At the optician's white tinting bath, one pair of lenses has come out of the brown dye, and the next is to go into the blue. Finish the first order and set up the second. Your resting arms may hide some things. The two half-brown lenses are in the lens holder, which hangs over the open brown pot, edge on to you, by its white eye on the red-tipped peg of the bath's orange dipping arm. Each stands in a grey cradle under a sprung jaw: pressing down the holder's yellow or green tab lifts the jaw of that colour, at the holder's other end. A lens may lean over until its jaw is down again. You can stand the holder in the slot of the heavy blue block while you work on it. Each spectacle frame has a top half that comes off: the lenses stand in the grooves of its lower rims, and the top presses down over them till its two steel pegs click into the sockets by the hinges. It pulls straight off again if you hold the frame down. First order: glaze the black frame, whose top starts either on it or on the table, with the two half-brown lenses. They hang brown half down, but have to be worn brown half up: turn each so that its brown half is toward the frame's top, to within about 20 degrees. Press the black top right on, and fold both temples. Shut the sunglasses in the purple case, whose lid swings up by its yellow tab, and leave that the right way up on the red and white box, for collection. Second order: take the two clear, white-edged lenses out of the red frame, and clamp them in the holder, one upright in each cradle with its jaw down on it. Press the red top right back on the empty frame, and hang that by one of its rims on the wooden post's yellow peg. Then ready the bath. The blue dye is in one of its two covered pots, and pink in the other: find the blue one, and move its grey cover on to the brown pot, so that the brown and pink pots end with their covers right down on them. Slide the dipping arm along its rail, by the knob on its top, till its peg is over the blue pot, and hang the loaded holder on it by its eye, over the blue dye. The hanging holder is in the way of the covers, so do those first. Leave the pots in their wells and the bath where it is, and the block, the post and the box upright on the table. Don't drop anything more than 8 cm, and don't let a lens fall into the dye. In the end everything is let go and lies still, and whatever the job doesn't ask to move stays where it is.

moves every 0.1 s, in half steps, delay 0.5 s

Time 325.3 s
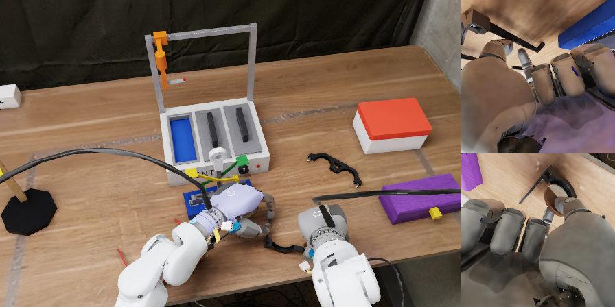C552 R546707348528596502478509403004e596666244 L524712365548587504518486597010e451663251

hold
R500504500502498500500
R498506500504498501500
R501512496
R501516496e488498481
R500516498e484498480
R500514498
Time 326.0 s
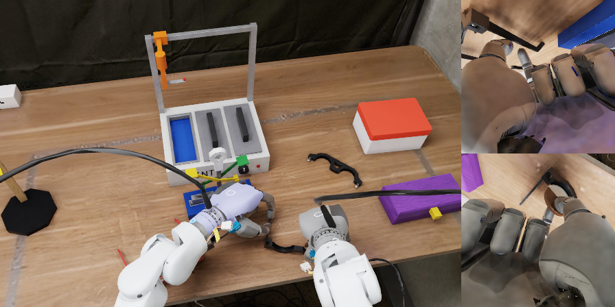C552 R546707349528596503478509403004e596666244 L524712365548587504519485597010e451663252

R502508498
hold
hold
hold
